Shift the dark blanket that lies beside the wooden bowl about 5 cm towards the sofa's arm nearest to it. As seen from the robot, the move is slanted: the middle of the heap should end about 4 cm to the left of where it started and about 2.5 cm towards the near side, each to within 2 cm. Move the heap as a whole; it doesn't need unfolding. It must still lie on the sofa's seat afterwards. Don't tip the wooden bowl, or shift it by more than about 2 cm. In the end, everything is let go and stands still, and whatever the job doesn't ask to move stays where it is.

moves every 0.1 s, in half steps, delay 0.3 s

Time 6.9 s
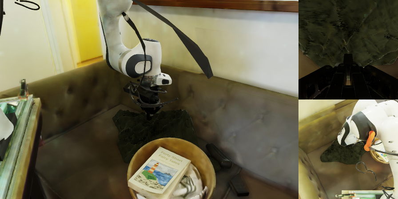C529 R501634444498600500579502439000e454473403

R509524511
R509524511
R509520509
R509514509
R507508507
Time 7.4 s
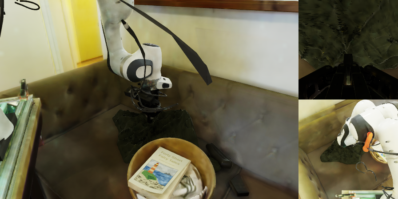C529 R501637445498600500579502439000e455477404

R507504507
R508502506
R507502505
R505504503
R503504502
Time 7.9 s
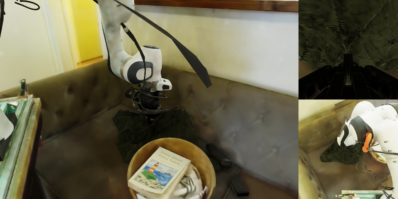C529 R502638446498600500579502438000e455478405

hold
hold
hold
hold
hold
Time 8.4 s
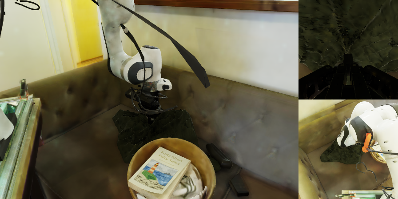C529 R502639446499600501579501438000e455479405

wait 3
R504502498
R507508497
R511512498
R513516499
R514518498
R514520498
R514520498
R514520498
R511520498
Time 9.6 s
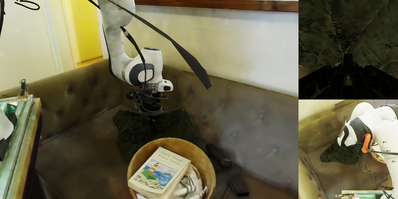C529 R504641446501600500579500438000e456482405

R508522499
R506522499
R506524499
R504524498
R504524498
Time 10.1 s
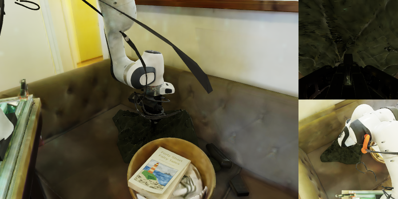C529 R506644446501600500578499438000e456485405

R504524498
R504518498
R504518498
R503518500
R503520500
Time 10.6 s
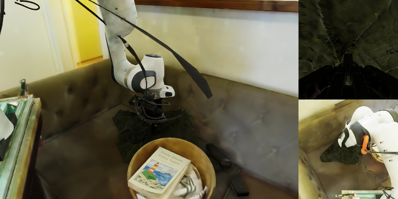C529 R506648446501600500578499438000e456489405

R501522498
R501522498
R501524498
R501524498
R503524500
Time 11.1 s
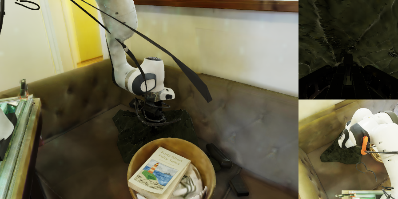C529 R506651446501600500579499438000e457492405

R501524498
R500526500
R498528499
R497530500
R500500500500500500500
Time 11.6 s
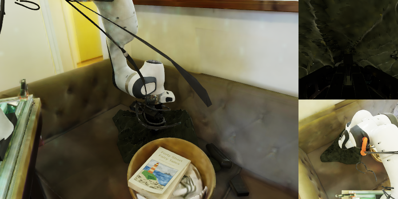C529 R507654445502600500578499438000e457495405

R500500500
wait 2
R490510503
R483522507
R466524513
R452526520
R436526526
R425526530
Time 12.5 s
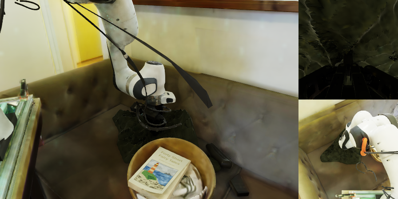C529 R508654445502600500578498438000e456496406

R427524524
R427524520
R431522515
R434520510
R435520509
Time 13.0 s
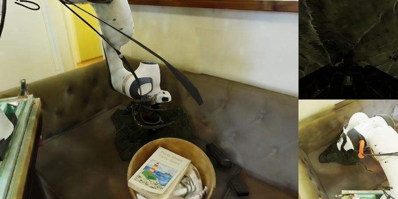C529 R503655449504600500579497438000e453496408

R437520507500500507500
R435520506500502507500
R433518505500502507500
R436518504500502507500
R438518501500502507500
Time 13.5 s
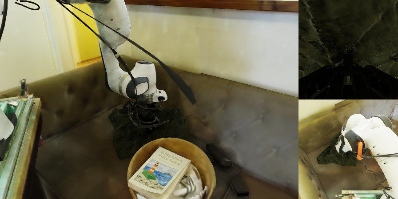C529 R500655451505600500579496438000e452496410

R444518500500502507500
R446516497500502507500
R449516496499502509500
R449516496499500509500
R449516496499500509500
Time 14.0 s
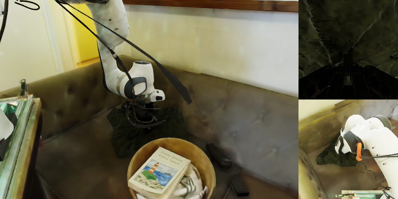C529 R498656452505600501579496438000e451496410

R449516496499500509500
R449516496499500509500
R469492495499500509500
R490468498499500509500
R497424498499500509500
R505382496499500509500
R499342492499500509540
R486316478496500509540
R473354469495500511540
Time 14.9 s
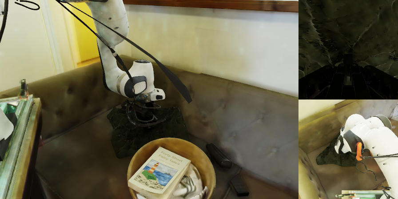C529 R500652454506600502578496438000e451491410

R457354457495498511540
R447354451495498511540
R450390453494496508540
R455420459494496508540
R464452465494496508535
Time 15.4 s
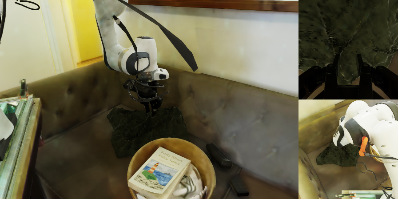C529 R502627455506600502577497436040e449472408

R470474469494496508526
R477484474495496507516
R479486478495496507507
R484484484498496506500
R491484491
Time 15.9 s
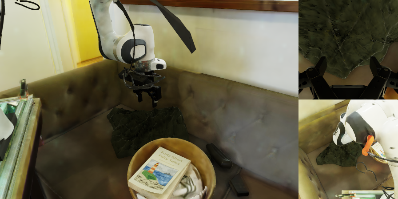C529 R498619451504600501577498437085e446461405

R495486497
R498494499
R500500500
R500506503
R502506504
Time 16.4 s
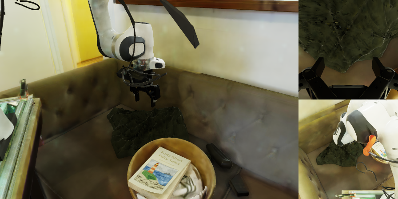C529 R496617449502600500579498438084e446459404

R501506506
R500506507
R500506507
R501506506
R502506504
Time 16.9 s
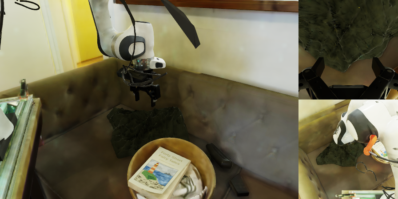C529 R496617449501600500578499438084e446459404

R505506503
R505506503
R505506503
R505506503
R505504503
R503502502
R503502502
hold
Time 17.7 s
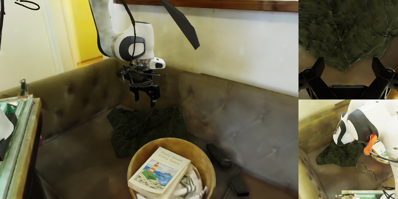C529 R496617449501600500578499438084e446459404

hold
hold
hold
hold
hold
